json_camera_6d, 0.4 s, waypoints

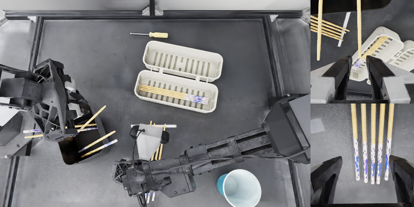R -29 201 607, 0 28 96, 98 17 -5, 56. L -163 8 481, 33 17 93, -30 -91 28, 16. Camera 691, 0 -28 -96
{"right": {"position": [-0.029, 0.201, 0.607], "rotation": [0.178, -0.944, 0.279, 0.984, 0.169, -0.055], "gripper": 0.056}, "left": {"position": [-0.163, 0.008, 0.481], "rotation": [-0.897, 0.369, 0.245, -0.300, -0.913, 0.276], "gripper": 0.016}}

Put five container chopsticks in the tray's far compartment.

{"right": {"position": [-0.030, 0.201, 0.605], "rotation": [0.184, -0.940, 0.286, 0.983, 0.180, -0.042], "gripper": 0.056}, "left": {"position": [-0.161, 0.008, 0.486], "rotation": [-0.900, 0.369, 0.232, -0.306, -0.914, 0.267], "gripper": 0.017}}
